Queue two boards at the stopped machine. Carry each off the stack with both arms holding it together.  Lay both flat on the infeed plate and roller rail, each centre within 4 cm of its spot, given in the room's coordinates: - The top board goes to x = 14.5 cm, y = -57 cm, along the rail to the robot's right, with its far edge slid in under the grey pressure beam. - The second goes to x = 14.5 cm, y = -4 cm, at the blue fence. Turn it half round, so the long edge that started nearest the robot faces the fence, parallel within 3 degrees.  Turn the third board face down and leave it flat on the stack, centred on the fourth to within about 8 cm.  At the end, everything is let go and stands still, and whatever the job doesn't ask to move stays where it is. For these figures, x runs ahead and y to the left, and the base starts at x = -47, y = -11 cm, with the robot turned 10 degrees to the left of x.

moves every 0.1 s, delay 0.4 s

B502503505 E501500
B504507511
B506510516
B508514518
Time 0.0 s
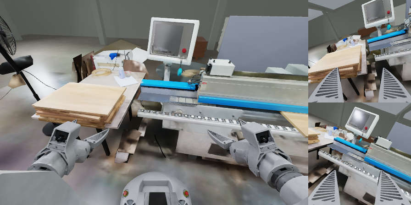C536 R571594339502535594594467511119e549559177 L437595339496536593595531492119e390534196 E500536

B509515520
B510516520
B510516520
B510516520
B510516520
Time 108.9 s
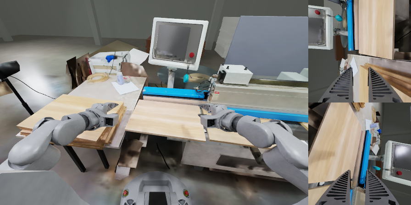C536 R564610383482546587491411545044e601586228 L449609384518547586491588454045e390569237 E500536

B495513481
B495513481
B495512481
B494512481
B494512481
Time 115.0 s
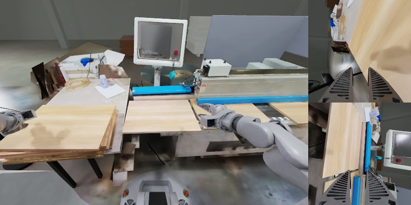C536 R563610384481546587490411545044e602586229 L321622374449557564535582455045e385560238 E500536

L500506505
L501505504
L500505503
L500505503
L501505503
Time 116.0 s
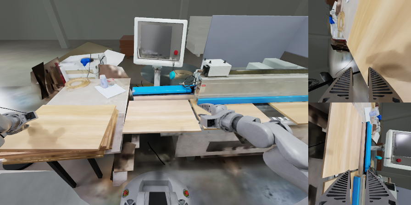C536 R563610384481546587490411545044e602586229 L317627377447557563536582456045e385561243 E500536

hold
hold
hold
hold
L500503498
L501509497
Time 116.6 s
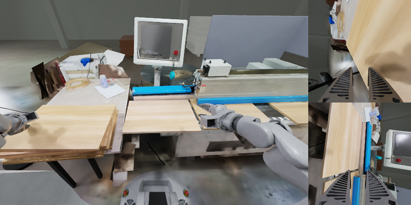C536 R563610384481546587490411545044e602586229 L317628378447557563536582456045e385561244 E500536

L502512495
L503512493
L504514490
L506516487
L508517484498499498500
L510518482497499497500
L511518480497499497500
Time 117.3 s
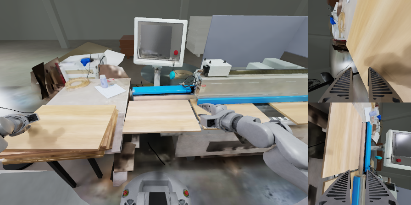C536 R563610384481546587490411545044e602586229 L318629378446554565534584458044e386563243 E500536

L512517477497499497500
L515521471496499497500e503501479
L514521471497499498500
L513520475497499497500
L513520475497499497500
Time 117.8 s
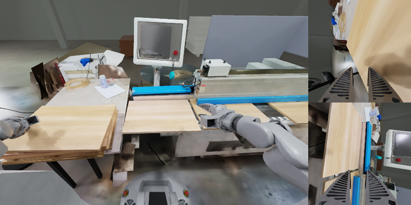C536 R563610384481546587490411545044e602586229 L320629374446554565534584459044e387563239 E500536

L513519475496500497500
L513519474496500497500
L513519474497499496500
L513518474497499496500
L513519474496499497500
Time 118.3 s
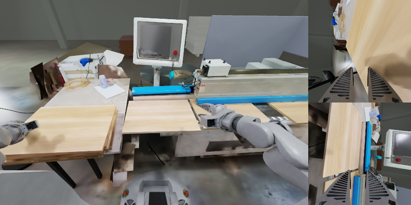C536 R563610384481546587490411545044e602586229 L324629366445553565533585459042e388564231 E500536

L513518475496499497505
L512517475497499496505
L512517474497499496505
L513518474496499497500
L513517475496499497500
